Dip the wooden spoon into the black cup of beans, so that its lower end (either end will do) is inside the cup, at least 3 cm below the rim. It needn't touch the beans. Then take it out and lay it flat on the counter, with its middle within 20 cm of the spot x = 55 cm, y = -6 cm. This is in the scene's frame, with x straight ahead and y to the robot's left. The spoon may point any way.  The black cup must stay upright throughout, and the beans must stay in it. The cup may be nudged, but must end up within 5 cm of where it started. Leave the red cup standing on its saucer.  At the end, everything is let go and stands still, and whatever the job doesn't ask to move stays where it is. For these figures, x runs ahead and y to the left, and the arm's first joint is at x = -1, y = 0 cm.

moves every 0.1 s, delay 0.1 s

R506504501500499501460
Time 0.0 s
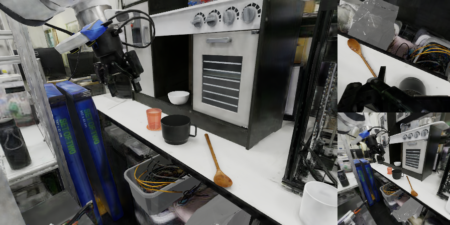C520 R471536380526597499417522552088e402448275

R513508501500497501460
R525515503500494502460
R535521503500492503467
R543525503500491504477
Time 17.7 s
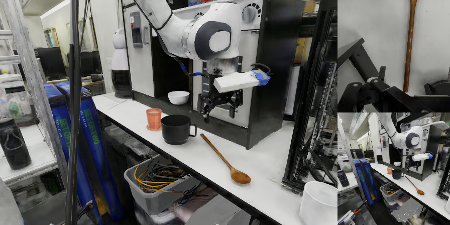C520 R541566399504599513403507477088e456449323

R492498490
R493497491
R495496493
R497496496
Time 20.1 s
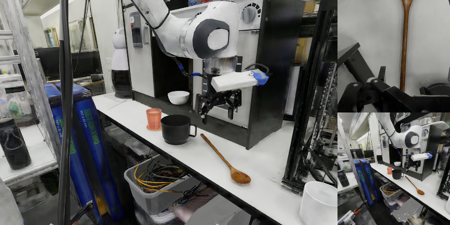C520 R539566396504599511403506478088e455448322

done
